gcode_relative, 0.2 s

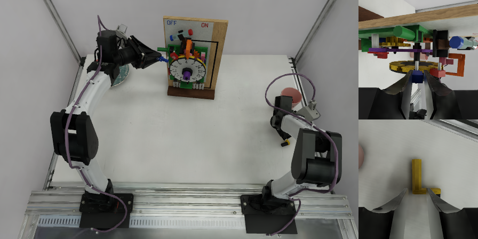R 291 -431 47, 23 -66 -72, -94 -34 1, 31. L 478 118 302, 64 -71 -28, -4 -40 92, 18. Camera -169 18 962, 49 2 -87, 1 -100 -1

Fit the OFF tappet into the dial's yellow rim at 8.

T1 G91 G1 X0.0 Y0.0 Z0.0 A0.0 B0.0 C0.0 S32.1
T2 G91 G1 X-1.4 Y-0.4 Z-0.5 A0.0 B0.0 C0.0 S0.0
